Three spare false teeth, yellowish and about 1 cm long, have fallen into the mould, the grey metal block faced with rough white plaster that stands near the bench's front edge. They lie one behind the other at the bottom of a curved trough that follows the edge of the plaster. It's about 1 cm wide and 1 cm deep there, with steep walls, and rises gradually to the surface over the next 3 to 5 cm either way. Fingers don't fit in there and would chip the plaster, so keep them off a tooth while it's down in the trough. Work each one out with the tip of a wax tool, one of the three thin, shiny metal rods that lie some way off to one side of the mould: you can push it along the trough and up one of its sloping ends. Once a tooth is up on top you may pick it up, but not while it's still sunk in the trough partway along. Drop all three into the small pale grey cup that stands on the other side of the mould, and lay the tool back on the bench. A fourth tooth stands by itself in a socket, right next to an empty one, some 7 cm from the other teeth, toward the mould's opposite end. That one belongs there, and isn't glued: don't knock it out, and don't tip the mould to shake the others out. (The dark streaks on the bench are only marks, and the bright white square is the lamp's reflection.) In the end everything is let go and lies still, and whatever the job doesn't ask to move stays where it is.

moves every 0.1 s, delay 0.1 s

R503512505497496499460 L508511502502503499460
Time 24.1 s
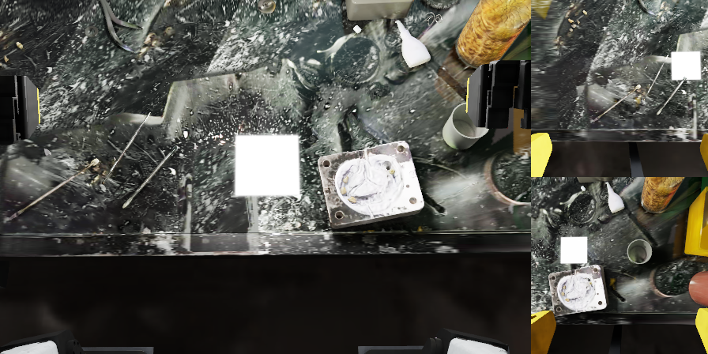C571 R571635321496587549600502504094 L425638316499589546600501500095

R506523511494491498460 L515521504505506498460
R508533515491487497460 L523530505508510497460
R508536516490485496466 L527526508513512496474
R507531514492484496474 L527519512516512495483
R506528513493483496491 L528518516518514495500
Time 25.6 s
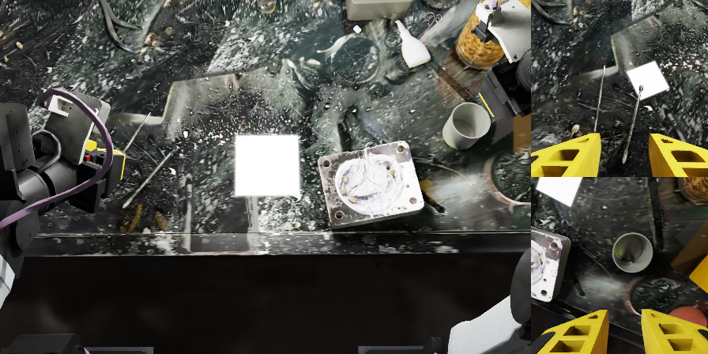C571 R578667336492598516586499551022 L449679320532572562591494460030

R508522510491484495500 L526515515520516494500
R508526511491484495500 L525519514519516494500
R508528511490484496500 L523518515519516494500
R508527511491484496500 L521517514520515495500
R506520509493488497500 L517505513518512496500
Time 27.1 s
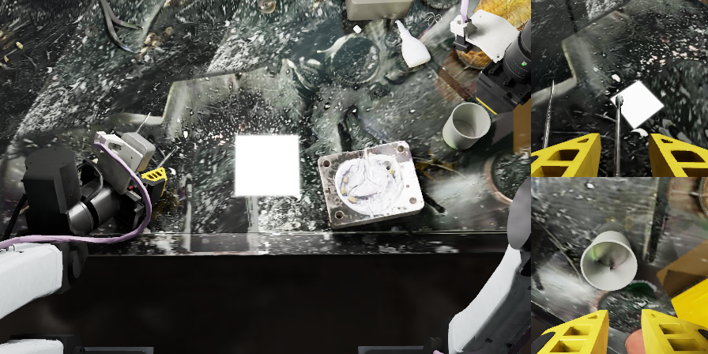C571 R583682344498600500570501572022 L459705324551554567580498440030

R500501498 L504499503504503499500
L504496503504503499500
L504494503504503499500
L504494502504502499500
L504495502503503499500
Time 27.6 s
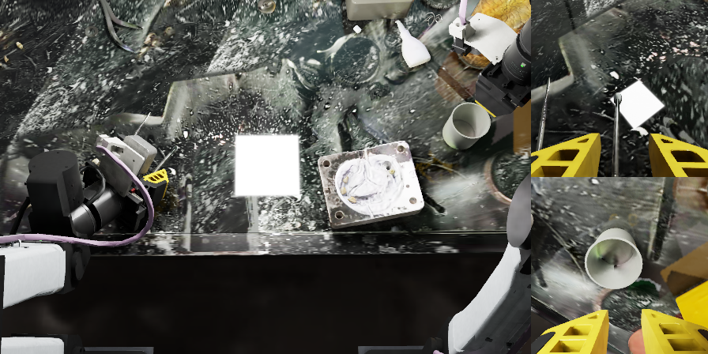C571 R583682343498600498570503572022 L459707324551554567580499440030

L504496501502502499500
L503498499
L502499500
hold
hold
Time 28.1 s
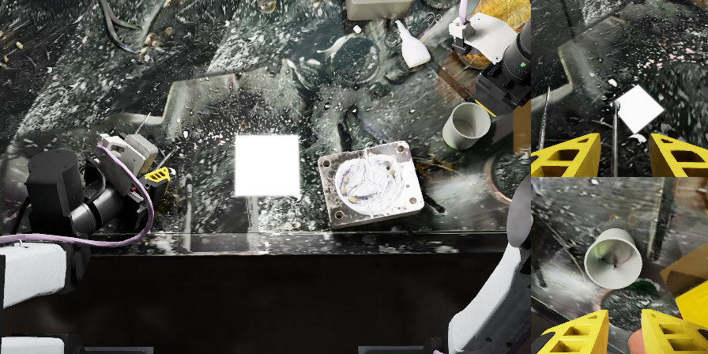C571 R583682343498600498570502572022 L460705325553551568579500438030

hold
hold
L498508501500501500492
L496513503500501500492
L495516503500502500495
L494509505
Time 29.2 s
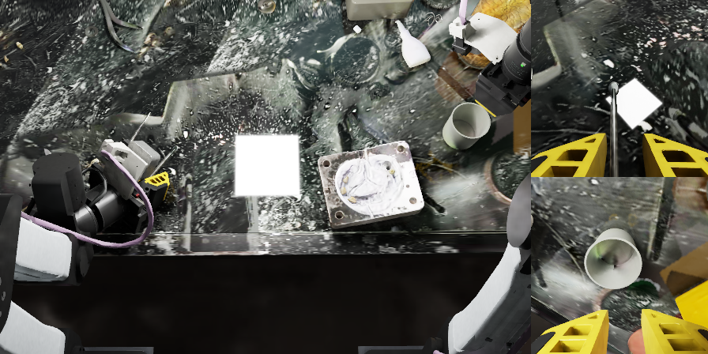C571 R583682343498600498570502572022 L460713325555553565577498436023

L496504504
L496504503
L495504501
L495504500
L495504500
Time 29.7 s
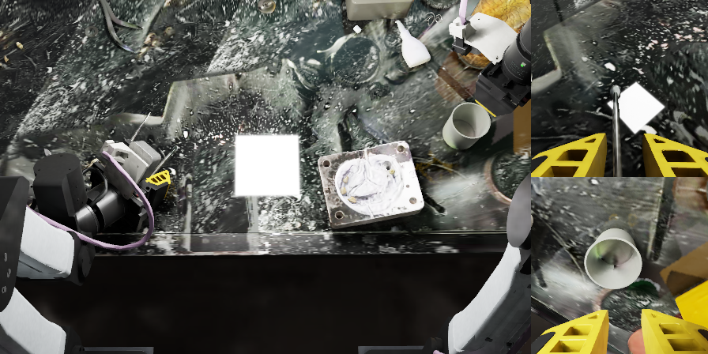C571 R583682343498600498570502572022 L460714326556550566576500435023

L495504500
L495504500
L496504500
L497504499
L498504499
L498504499
L498504499
L498504499
L498504499
L498503499
L499503499499499501477
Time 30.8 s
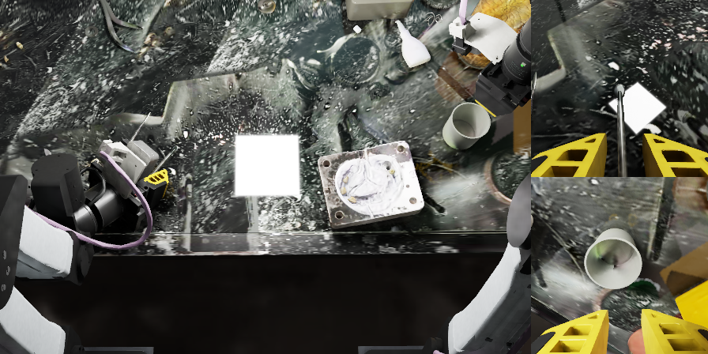C571 R583682343498600498570502572022 L460714327556550566576500435023

L499503498499499501477
L501503497498500500492
L501503496
L501503496
L501503496
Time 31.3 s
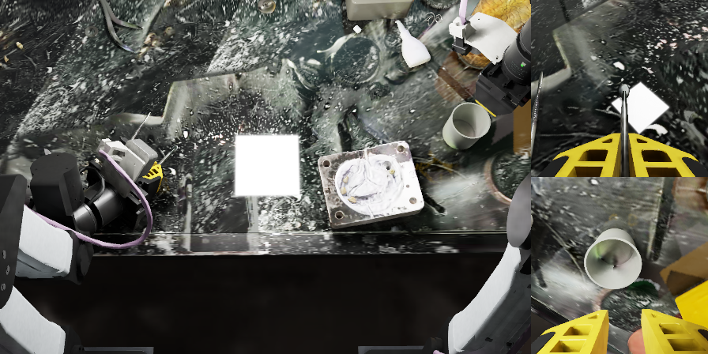C571 R583682343498600498570502572022 L459714327555550567577501436005

L501503496
L501503496
L501503496
L501503497
L501503497
L501503497
L500503497
L500503497
L500490497
L500477497499501501496
L502463497500507507496
L506453501503514511496
L511450505506519515496
L515454502506522516496
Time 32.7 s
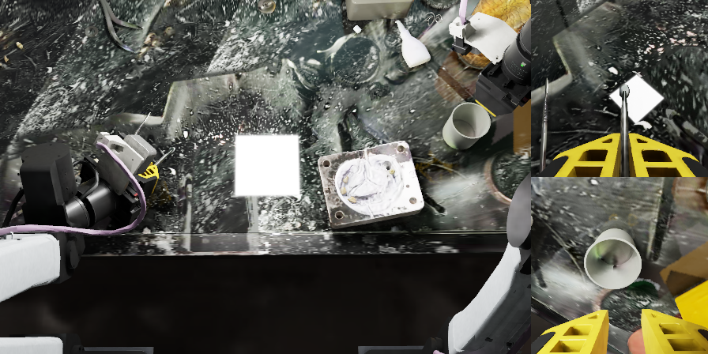C571 R583682343498600498570502572022 L458707325554556563575501434005

L519464495504523517496
L521467493504523518496
L523466496507523518496
L525464499509523517496
L526466501510522516496
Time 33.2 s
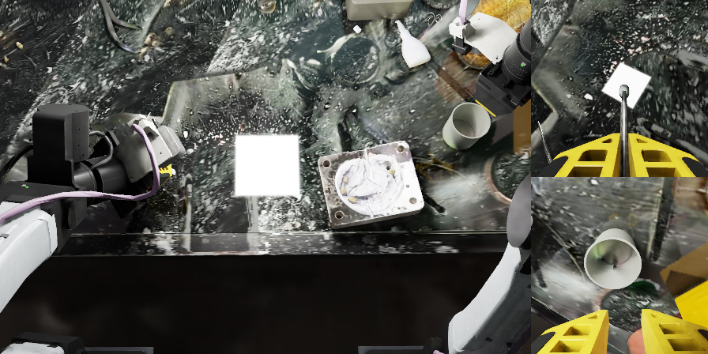C571 R583682343498600498570502572022 L466696322555571544550514415005

L527467502511522516496
L527470504511521515496
L528474505511521515496
L528477506510520515496
L530478506510521514496
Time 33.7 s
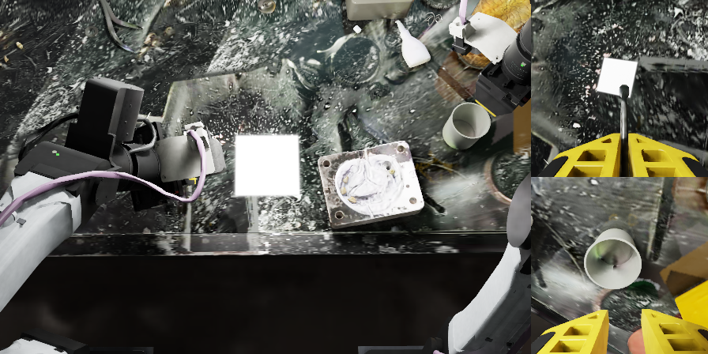C571 R583682343498600498570502572022 L476690319548582530519523405005

L530478507511520514496
L531478507511520513496
L531478506510520513496
L532478507510520512496
L532478507510520512496
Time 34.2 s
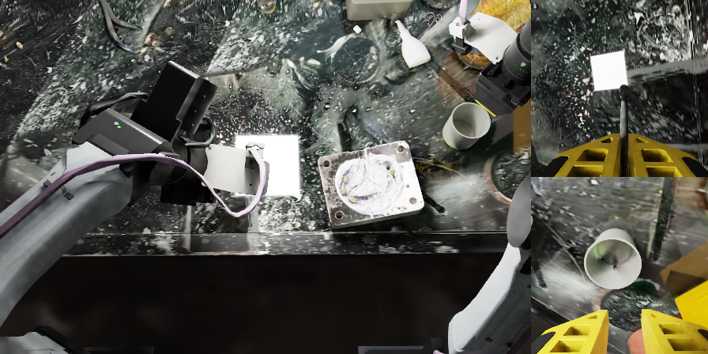C571 R583682343498600498570502572022 L486687317535592520486526404005

L533479506509521512496
L533480505508521512496
L534480505508520511496
L535481503507520511496
L535481502507520512496
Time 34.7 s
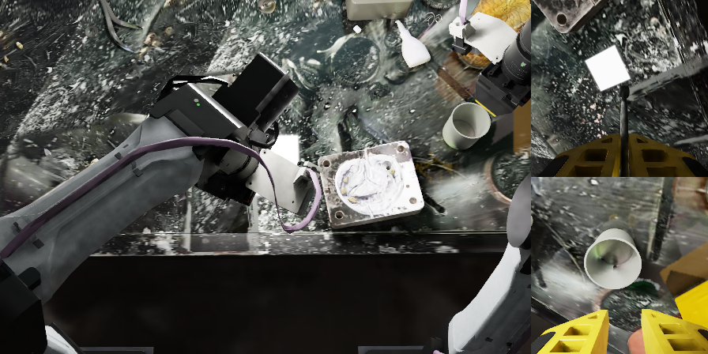C571 R583682343498600498570502572022 L497684316518597515455521413005

L537482502507520512496
L537484501506520512496
L537486500505520512496
L538488500505520512496
L537492500504519512496
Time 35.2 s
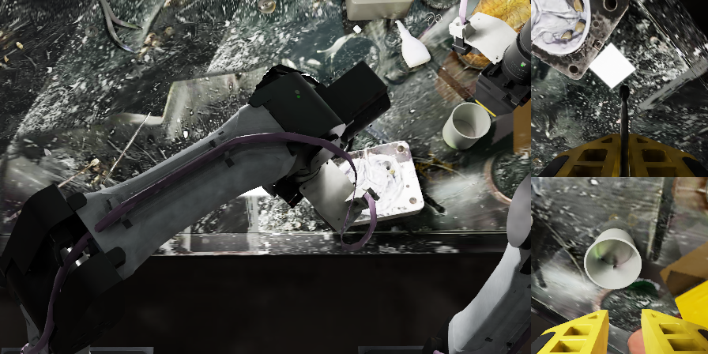C571 R583682343498600498570502572022 L512681316501599515430512429005

L534494501504516510496
L529496502503513508496
L518494502502509504496
L515496503502505500496
L514497504502503497496
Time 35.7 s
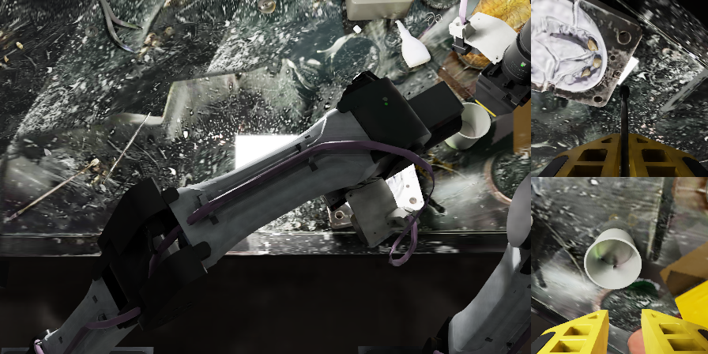C571 R583682343498600498570502572022 L523683315488598517418500443005

L518499506502502495496
L520500507502501494496
L520500506502501494496
L520499506502501494496
L520499505502501493496
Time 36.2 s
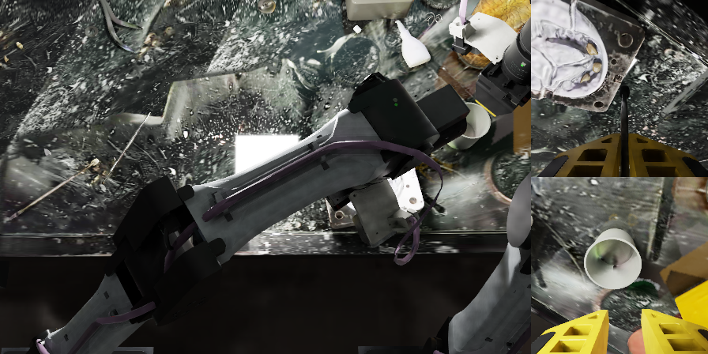C571 R583682343498600498570502572022 L524686316486598517417498444005

L520499505502501493496
L518497504502501493496
L518495505503501493496
L517493504503500492496
L516492505503500492496
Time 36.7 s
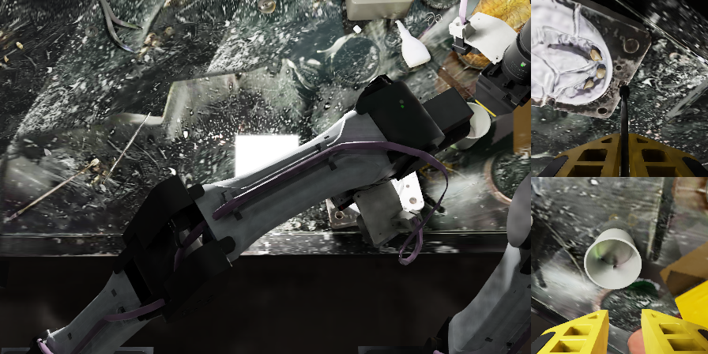C571 R583682343498600498570502572022 L525687316485598516417497445005

L516492505503500492496
L516492505502501492496
L515493504502500493496
L511496503502500495496
L506499501
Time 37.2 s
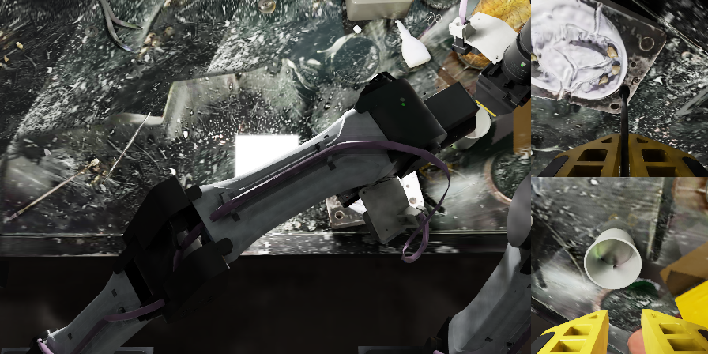C571 R583682343498600498570502572022 L528685317489598519417501445005

L503502499
L500502499
L499502499
L499502499
L498502499
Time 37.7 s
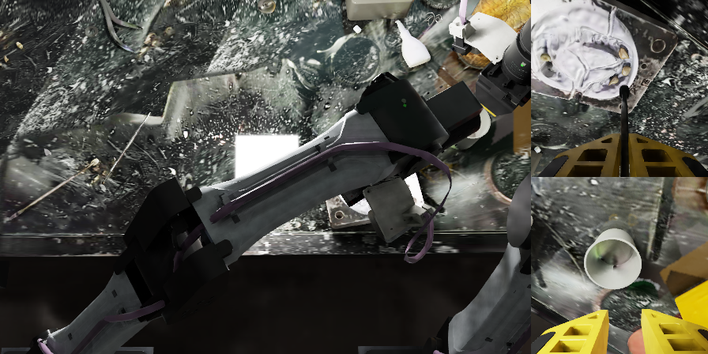C571 R583682343498600498570502572022 L530685318492598521417505445005

L498502499
L498502498
L498502499
L499501499
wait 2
L499504499
L499507499
L500511499
L502509500500500500496
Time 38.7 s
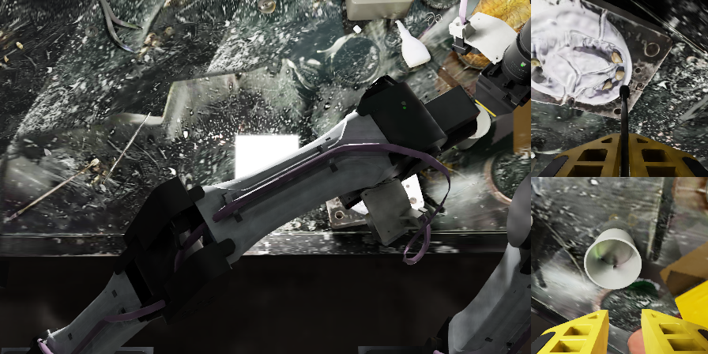C571 R583682343498600498570502572022 L529687317490598519416502445005

L503508500
L503508500500500499496
L502510500
L503509500
L504508501
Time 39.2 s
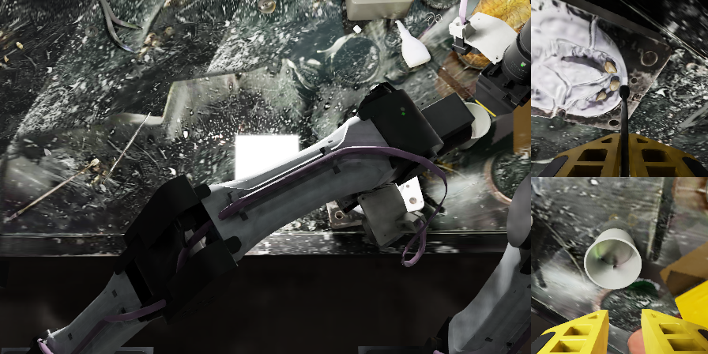C571 R583682343498600498570502572022 L528691317489598518416501445005

L504508501
L504508501
L504510501
L503509501
L503509501
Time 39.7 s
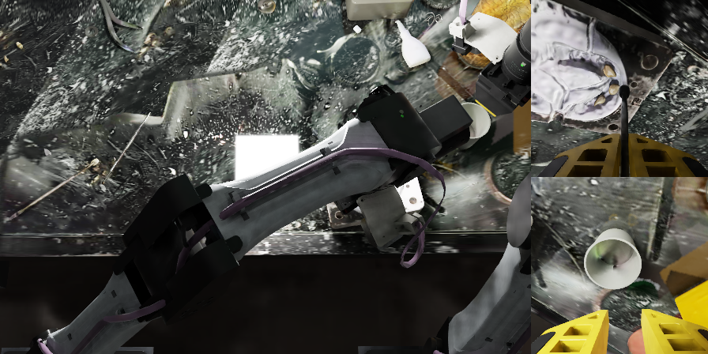C571 R583682343498600498570502572022 L528692317489598518416501445005

L503509501
L503509501
L503509501
L503509501
L503509501
L503509501
L503504501
L504500502501500498496
L505501502
L507503503501501497496
L507503503501501497496
L506503503501501497496
L506503503
L506503503
L506503503
L506503502
L506503502
L506503502
L504498502501500498496
L502493501501500499496
L503490501
L505488502
L504489502
L502492501
L501495500
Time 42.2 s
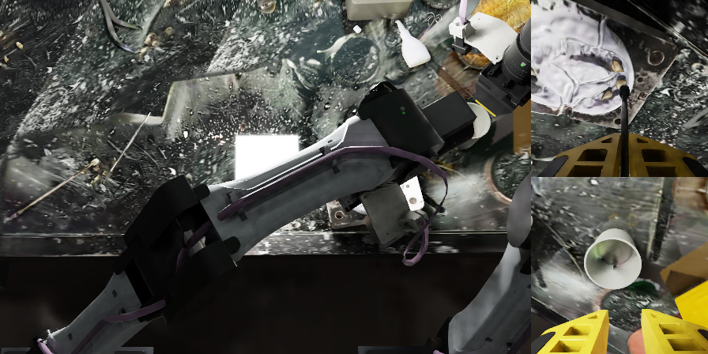C571 R583682343498600498570502572022 L529690317490598519416502445005

L501496501
L502496501
L502496501
L502496501
L501497501
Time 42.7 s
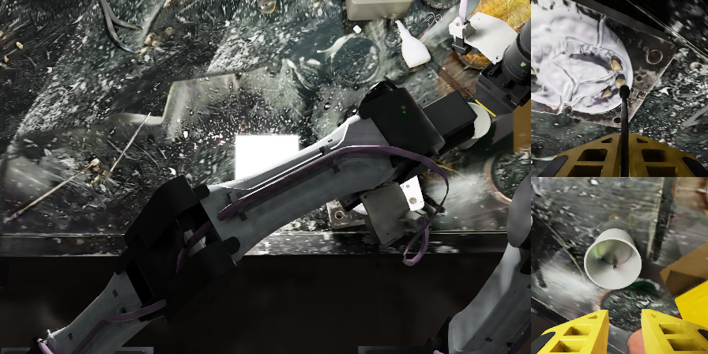C571 R583682343498600498570502572022 L529690317490598519416502445005

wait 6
L501504501
L501507501
L501507501499500500496
L502510501
L502512500499499501496
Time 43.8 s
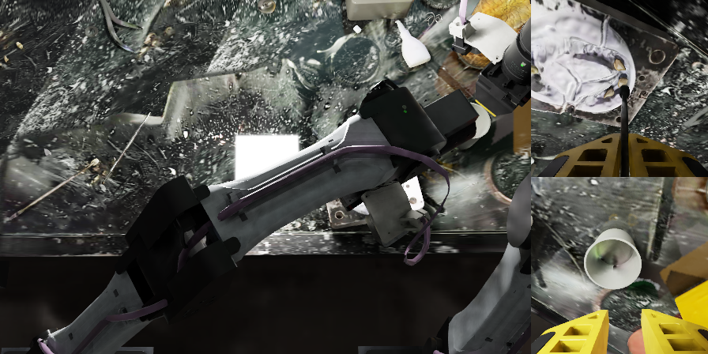C571 R583682343498600498570502572022 L530690317490598519416502445005

L502510500
L502509501499499501496
L502507501
L502506501
L501506500
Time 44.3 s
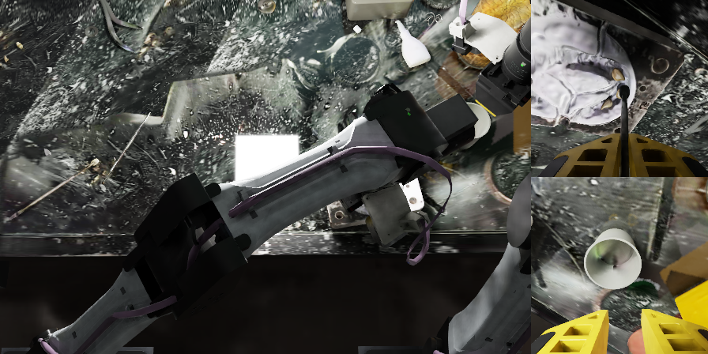C571 R583682343498600498570502572022 L530693318488598517417500445005

L501504500
L501504500
L500504500
L500504499
L500504499
L500504499
L499504499
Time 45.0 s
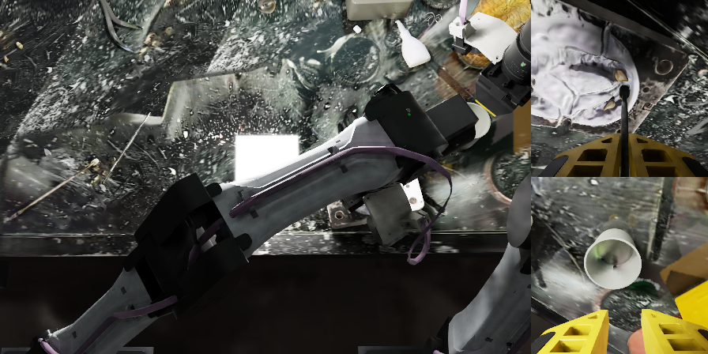C571 R583682343498600498570502572022 L530694318489598518417501445005

L499503499
hold
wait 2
L499500498499494500496
L499498496498489499496
L499498495498484498496
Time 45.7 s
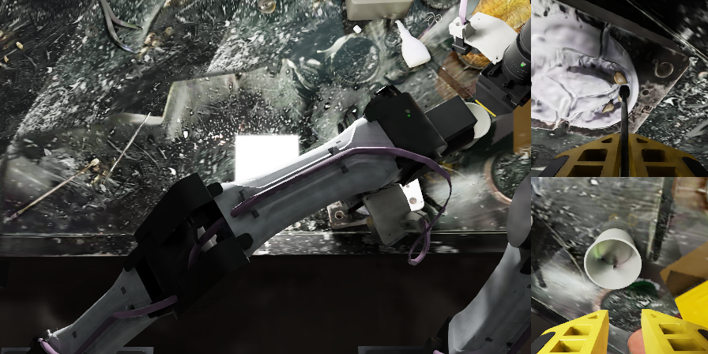C571 R583682343498600498570502572022 L530694318488598518418501443005

L500497494498482497496
L501497494498480496496
L501497494498478496496
L502497493498477496496
L502497493497476495496
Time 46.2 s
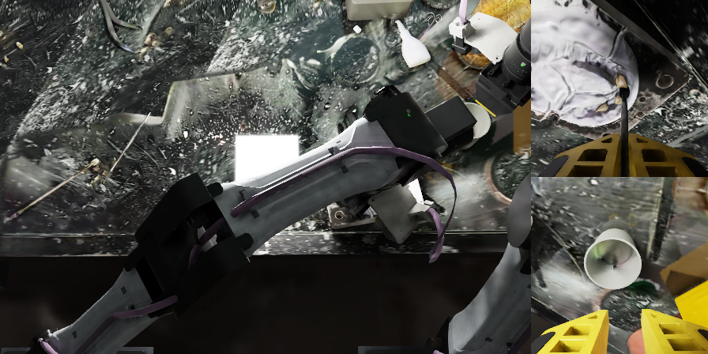C571 R583682343498600498570502572022 L529694316488598515433503426005

L502497493497475496496
L502498493498475496496
L502498493497475496496
L502498494498475496496
L502498495498482496496
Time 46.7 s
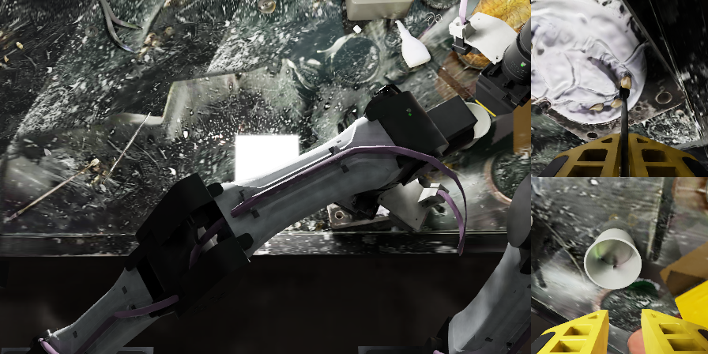C571 R583682343498600498570502572022 L529694314489599512455506411005

L502498496498488497496
L503499496498494498496
L503499497498497498496
L503499497497498498496
L503498497497499498496
